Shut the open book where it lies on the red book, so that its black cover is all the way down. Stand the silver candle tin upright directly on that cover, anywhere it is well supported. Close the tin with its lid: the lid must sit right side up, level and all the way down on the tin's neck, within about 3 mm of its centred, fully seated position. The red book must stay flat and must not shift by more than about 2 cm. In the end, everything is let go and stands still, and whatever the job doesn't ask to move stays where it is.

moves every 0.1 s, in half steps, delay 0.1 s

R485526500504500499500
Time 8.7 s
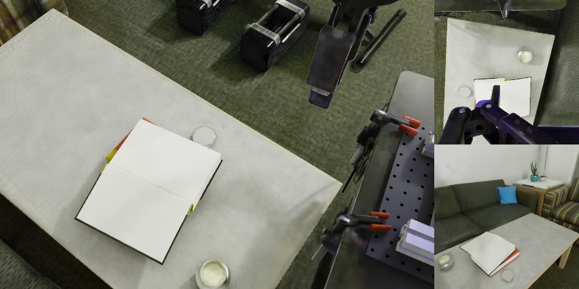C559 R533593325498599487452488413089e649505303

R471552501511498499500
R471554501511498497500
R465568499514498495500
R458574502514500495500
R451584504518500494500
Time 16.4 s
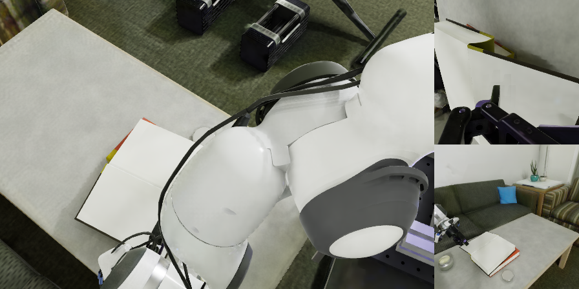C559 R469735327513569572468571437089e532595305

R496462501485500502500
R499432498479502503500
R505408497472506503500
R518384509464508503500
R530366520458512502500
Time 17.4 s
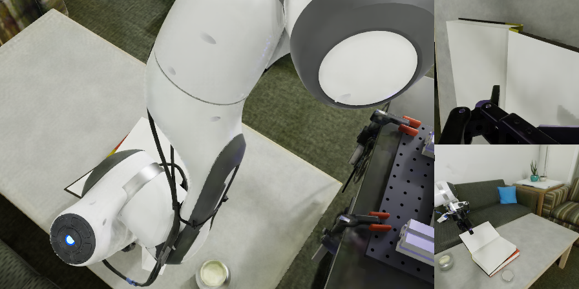C559 R466709336516588545460547421089e530560327

R584428567462506496500
R580434572463504499500
R574444565467502500500
R571460560470502503500
R566474556472500503500
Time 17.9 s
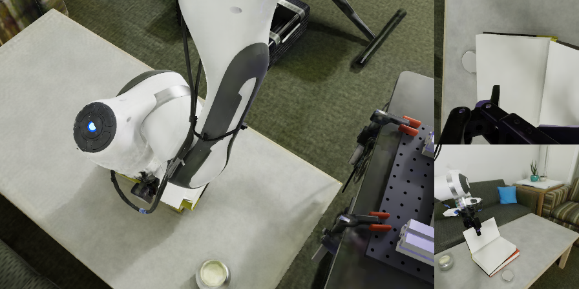C559 R477700353519595526457532415089e538546344

R563482553474500506500
R559498552475498508500
R557508552477498510500
R552516548479498511500
R546530545481498511500
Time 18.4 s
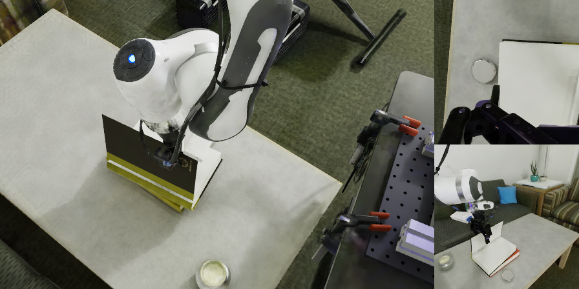C559 R486700369517598514457520412089e545544357

R539546541480498513500
R533552533482500514500
R527564530485500517500
R520574528487498517500
R510562517490498516500
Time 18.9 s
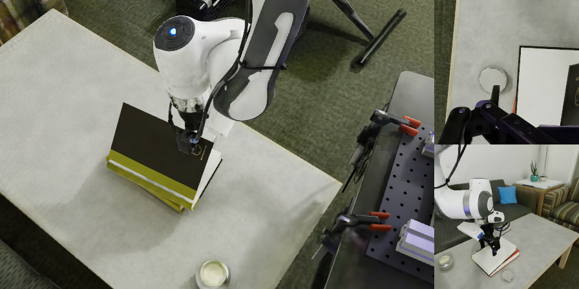C559 R494709379511599505455509411089e550549367

R503564511492498516500
R498562508494498515500
R495546505495498513500
R494544500497496512500
R490540499497496512500
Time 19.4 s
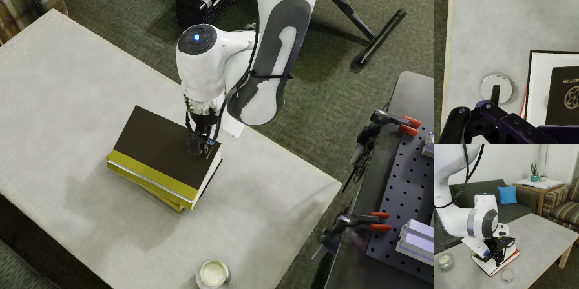C559 R497721383505600501455503411089e550559372

R490528497497496512500
R491526496497498510500
R493524496498498508500
R493516494498498508500
R491514494498496508500
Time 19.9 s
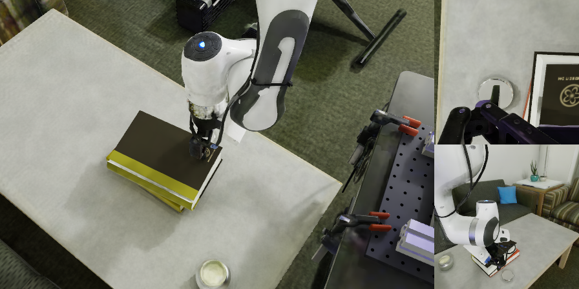C559 R497727384503600500455502411089e550564373

R491514494498496508500
R492510492498496506500
R492510492498498506500
R494512492498498506500
R494514492498498506500
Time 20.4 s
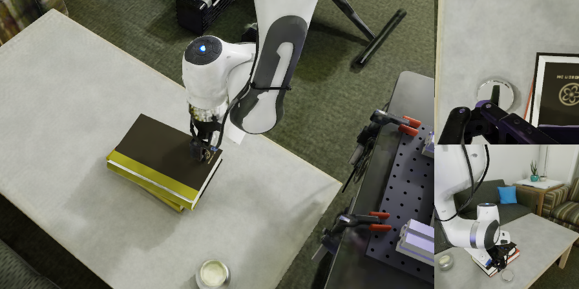C559 R497729384503600500455502411089e550567373

R494516492498498506500
R494510492498498506500
R492508492498498506500
R492508492498498506500
R492508492498498506500
R492508490498498506500
R492508490498498506500
R492508490498498506500
R494508490498498506500
R493476486498498506500
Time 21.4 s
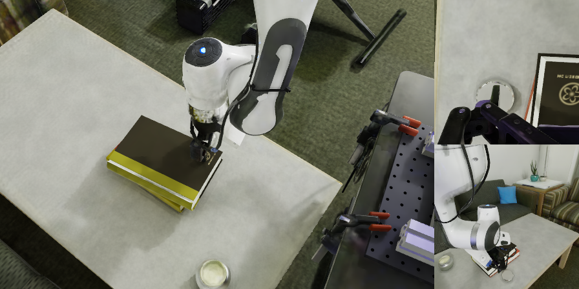C559 R497731384503600500455501410089e550568373

R494444484498498506500
R496436453
R501432424497498503500
R506436404
R510450391496502499500
R514462388
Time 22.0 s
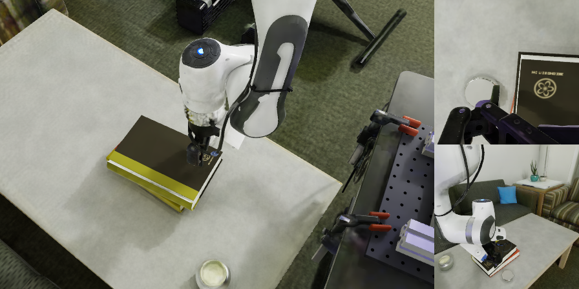C559 R495725377502600499457500410089e548563370

R516470389499502498500
R517474420
R517474420
R515474417498504499500
R516476405
